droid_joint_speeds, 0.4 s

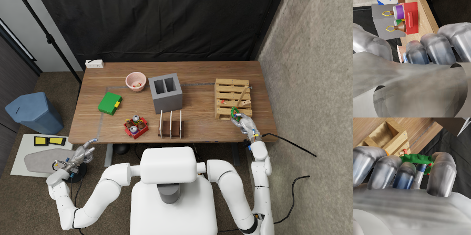R joints -113 -20 45 -140 19 -15 17, 371 -377 245, 52 79 -32, -66 61 44, 14, tips -45 -157 216, -46 -193 218, -19 -163 137, 2 -167 131, 22 -172 125. L joints 98 37 -33 -75 -46 -11 -62, 272 461 130, 23 -97 7, 75 13 -65, 91, tips -53 115 214, -58 226 214, -11 152 136, 10 155 132, 31 158 127. Camera -188 -30 1350, 46 -1 -89, -4 -100 -1

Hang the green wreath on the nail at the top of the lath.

[0.29, -0.25, 0.58, 0.45, 0.90, -0.49, 0.50, 1.00, 0.000, 0.000, 0.000, 0.000, 0.000, 0.000, 0.000, 0.000, 0.000, 0.000, 0.000, 0.000, 0.000, 0.000, 0.000, 0.00, 0.00, 0.00, 0.00, 0.00, 0.00, 0.00, 0.05, 0.000, 0.000, 0.000, 0.000, 0.000, 0.000, 0.000, 0.000, 0.000, 0.000, 0.000, 0.000, 0.000, 0.000, 0.000]
